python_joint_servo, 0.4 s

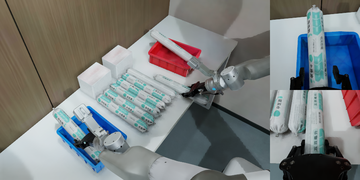R joints 46 33 -73 -88 90 18 -54, 530 -122 37, 66 2 -75, 4 -100 0, 43. L joints -76 39 106 -46 -103 10 1, 698 384 110, 79 -4 -61, -4 -100 1, 59. Camera 243 628 919, 42 -51 -75, -78 -63 -1
right.servo_j([0.796, 0.584, -1.270, -1.532, 1.566, 0.318, -0.935])
right.gripper.move(0.043)
left.servo_j([-1.323, 0.682, 1.843, -0.810, -1.797, 0.167, 0.020])
left.gripper.move(0.059)

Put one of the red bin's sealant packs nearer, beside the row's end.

right.servo_j([0.779, 0.579, -1.291, -1.515, 1.522, 0.281, -0.915])
right.gripper.move(0.059)
left.gripper.move(0.060)
